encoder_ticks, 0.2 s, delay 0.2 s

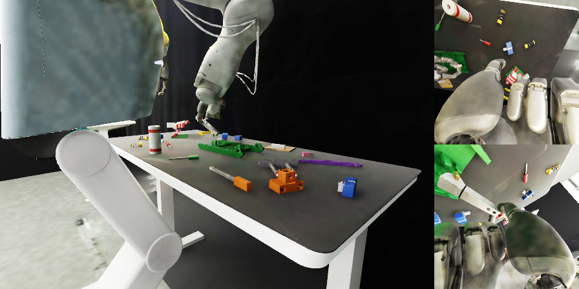R joints 90 -18 -29 88 -70 -15 -22, 444 108 110, -6 50 -86, -98 -21 -5, 15, tips -34 -84 198, -30 -103 198, -18 -75 101, 2 -78 93, 20 -85 82. L joints 157 -3 -109 113 -2 11 -12, 363 365 246, -40 -4 -92, 57 78 -28, 44, tips -50 75 198, -50 129 199, -21 77 100, 0 79 94, 18 86 83. Camera -139 -683 200, 63 75 -19, 77 -64 0
3076,1840,1723,3047,1251,1875,1797,15,-34,-84,198,-30,-103,198,-18,-75,101,2,-78,93,20,-85,82,3834,2019,808,3335,2021,2177,1911,44,-50,75,198,-50,129,199,-21,77,100,0,79,94,18,86,83

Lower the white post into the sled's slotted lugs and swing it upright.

3062,1848,1745,3041,1291,1861,1742,0,-34,-84,198,-31,-103,198,-18,-75,101,2,-78,94,20,-85,82,3834,2019,808,3335,2021,2177,1911,43,-50,75,198,-50,129,199,-21,77,100,0,79,94,18,86,83
